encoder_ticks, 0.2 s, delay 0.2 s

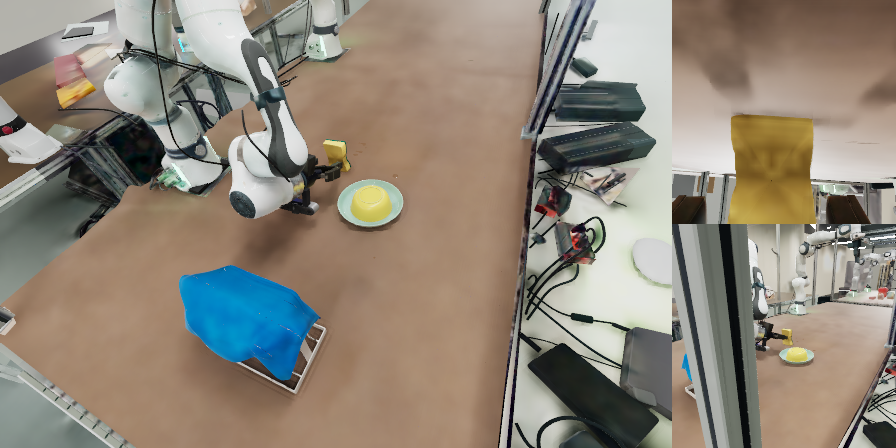R joints 17 32 -33 -135 81 93 12, 440 123 68, 4 93 -37, -100 2 -7, 64. Camera 852 -521 651, -36 55 -75, 90 43 -12
2244,2413,1671,518,2965,3111,2187,64

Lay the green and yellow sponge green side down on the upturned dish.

2266,2398,1699,475,3034,3154,2181,64
